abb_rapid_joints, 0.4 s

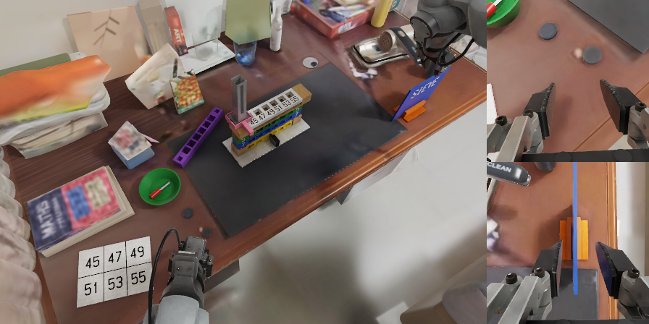R joints -106 -73 39 66 -141 6 70, 602 -448 195, 6 -50 -87, -99 -12 0, 34. L joints 76 27 -20 -119 -94 16 0, 481 325 49, 58 -21 -79, -51 -85 -15, 42. Camera 231 308 814, 47 -22 -86, -44 -90 -1
T_ROB_R: MoveAbsJ [-105.5,-73.4,39.5,66.1,-141.2,6.2,70.1], vmax, fine, tool0;
T_ROB_R: g_MoveTo 34.5;
T_ROB_L: MoveAbsJ [76.1,27.2,-20.3,-119.3,-93.5,15.6,-0.5], vmax, fine, tool0;
T_ROB_L: g_MoveTo 42.2;

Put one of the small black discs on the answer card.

T_ROB_R: g_MoveTo 34.6;
T_ROB_L: MoveAbsJ [79.6,25.3,-25.3,-117.0,-96.3,17.6,2.2], vmax, fine, tool0;
T_ROB_L: g_MoveTo 42.7;
